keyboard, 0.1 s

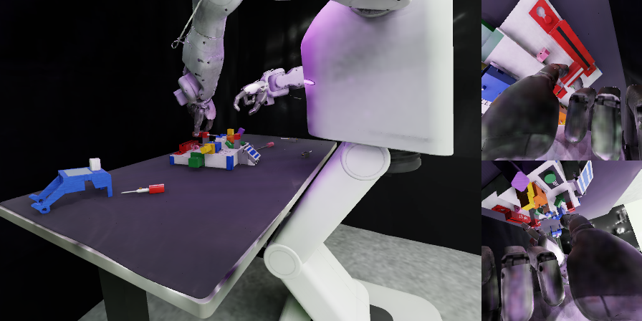R 15 67 1007, -29 82 -49, 96 26 -13, 36, tips -41 -72 200, -38 -116 199, -18 -75 99, 1 -78 90, 19 -87 80. L -160 146 926, -47 86 18, 25 -6 97, 16, tips -41 83 194, -40 108 195, -17 75 101, 3 76 93, 21 82 84. Camera 243, 0 26 97, 100 0 0

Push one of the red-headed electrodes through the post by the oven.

R> z2 L> d1 x16
